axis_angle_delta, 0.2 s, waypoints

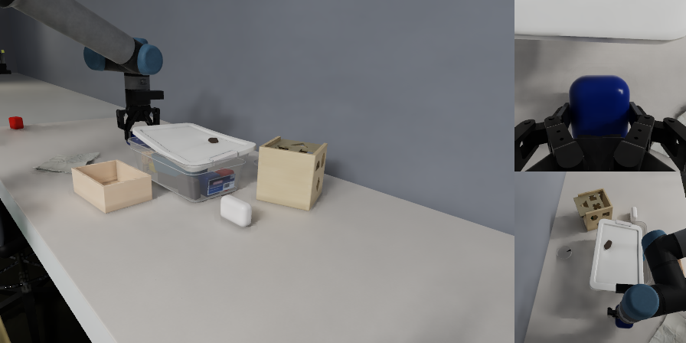R 586 292 70, -1 0 -100, -100 0 1, 66. Camera 72 -748 348, 68 66 -32, 71 -70 6

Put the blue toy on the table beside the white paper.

position: 0.2 0.0 -3.0; rotation: -0.36 -0.83 -0.43 0.1; gripper: 2.7
